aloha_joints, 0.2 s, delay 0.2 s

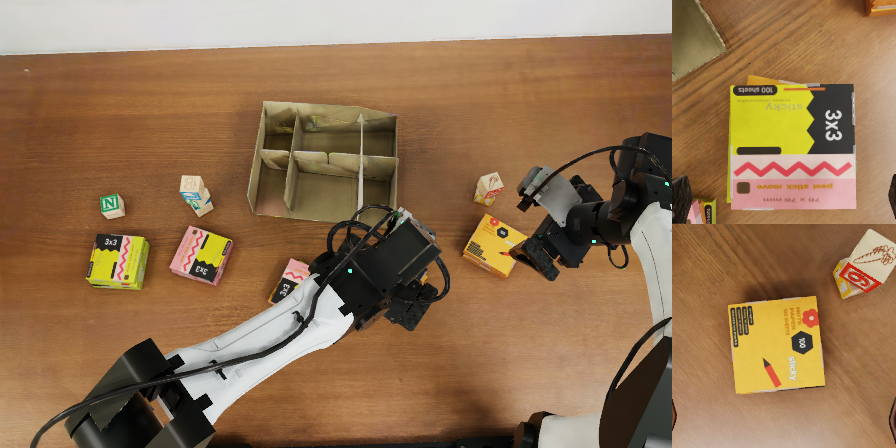R joints -20 90 66 -55 -26 -65, 316 -277 127, 28 34 -90, 75 -66 -2, 100. L joints -53 98 67 -33 -7 -13, 259 -57 101, 35 -27 -90, -61 -79 0, 100. Camera 32 33 899, 37 -2 -93, -3 -100 1
[-0.928, 1.712, 1.161, -0.583, -0.121, -0.232, 0.99, -0.343, 1.563, 1.145, -0.962, -0.447, -1.134, 1.00]

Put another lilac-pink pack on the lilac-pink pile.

[-0.919, 1.773, 1.163, -0.546, -0.118, -0.232, 1.00, -0.343, 1.563, 1.145, -0.962, -0.447, -1.134, 1.00]
